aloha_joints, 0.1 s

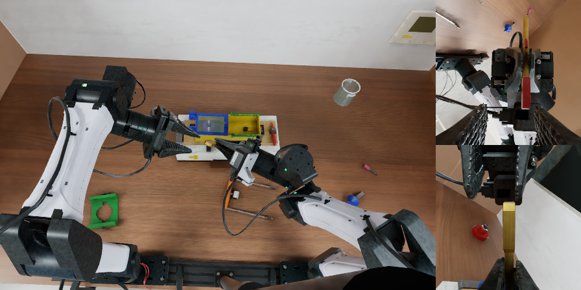R joints 31 80 25 62 -36 -37, 269 27 253, 39 92 9, 68 -35 65, 6. L joints -3 86 83 -85 61 -45, 251 92 287, -2 -88 -48, 67 -37 65, 34. Camera -32 33 836, 45 0 -89, 3 -100 2
[-0.054, 1.509, 1.448, -1.481, 1.062, -0.779, 0.38, 0.540, 1.404, 0.434, 1.083, -0.630, -0.643, 0.06]

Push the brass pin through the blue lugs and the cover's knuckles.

[-0.062, 1.514, 1.482, -1.481, 1.085, -0.819, 0.39, 0.540, 1.398, 0.438, 1.065, -0.644, -0.643, 0.00]
